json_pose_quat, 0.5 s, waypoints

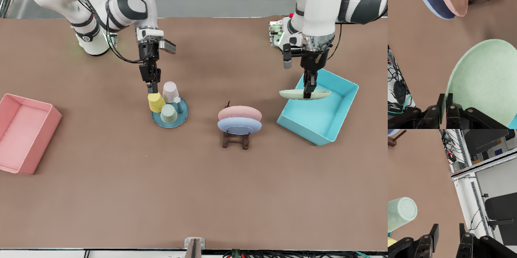R 422 -153 252, 90 7 -43, 44 -26 86, 32. L 460 417 288, 47 16 -87, -87 25 -43, 5. Camera 866 22 1032, -34 -2 -94, -1 100 -2
{"right": {"position": [0.422, -0.153, 0.252], "rotation": [0.299, 0.659, 0.530, 0.441], "gripper": 0.032}, "left": {"position": [0.460, 0.417, 0.288], "rotation": [0.242, -0.606, 0.753, -0.090], "gripper": 0.005}}

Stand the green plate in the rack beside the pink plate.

{"right": {"rotation": [0.298, 0.659, 0.531, 0.441]}, "left": {"position": [0.398, 0.229, 0.323], "rotation": [0.500, -0.489, 0.678, -0.227], "gripper": 0.000}}
